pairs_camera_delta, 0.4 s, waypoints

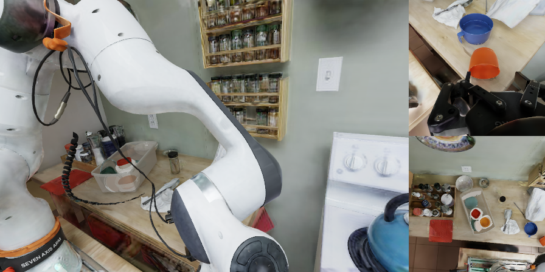R 25 279 529, -10 38 92, 97 -18 18, 88. Camera 508, -10 -93 -35

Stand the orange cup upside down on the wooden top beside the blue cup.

position x=-22 y=-37 z=+8 rotation rx=-19.9 ry=+4.0 rz=-2.6
